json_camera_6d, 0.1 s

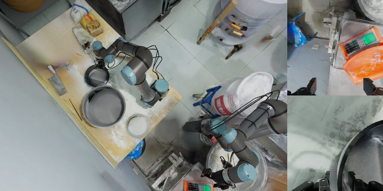R -380 -269 1572, -9 38 92, -41 83 -38, 38. L 391 522 1031, -32 53 78, 78 62 -10, 88. Camera 1541, 0 -19 -98
{"right": {"position": [-0.380, -0.269, 1.572], "rotation": [0.907, 0.414, -0.080, -0.412, 0.828, -0.381], "gripper": 0.038}, "left": {"position": [0.391, 0.522, 1.031], "rotation": [0.541, -0.574, 0.615, 0.776, 0.622, -0.102], "gripper": 0.088}}

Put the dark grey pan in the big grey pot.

{"right": {"position": [-0.381, -0.266, 1.580], "rotation": [0.907, 0.414, -0.080, -0.412, 0.827, -0.382], "gripper": 0.000}, "left": {"position": [0.391, 0.522, 1.031], "rotation": [0.541, -0.574, 0.615, 0.776, 0.622, -0.102], "gripper": 0.088}}
